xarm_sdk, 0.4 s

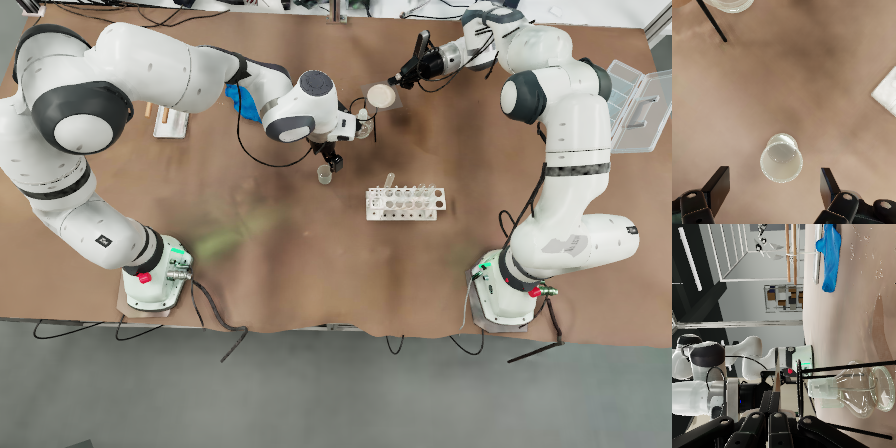R 562 -171 153, -48 88 0, -1 0 -100, 3. L 297 29 112, 3 -4 -100, -75 -66 1, 75. Camera -227 -6 1080, 32 0 -95, 4 -100 2
right.set_servo_cartesian([562.4, -170.8, 152.7, -89.9, 0.4, 28.4])
right.set_gripper_position(27)
left.set_servo_cartesian([296.9, 29.3, 112.4, 179.5, -2.8, -48.5])
left.set_gripper_position(728)

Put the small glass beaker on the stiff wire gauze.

right.set_servo_cartesian([559.4, -166.9, 153.4, -89.9, 0.3, 28.3])
right.set_gripper_position(2)
left.set_servo_cartesian([286.9, 34.3, 106.0, 179.5, -2.8, -48.6])
left.set_gripper_position(722)
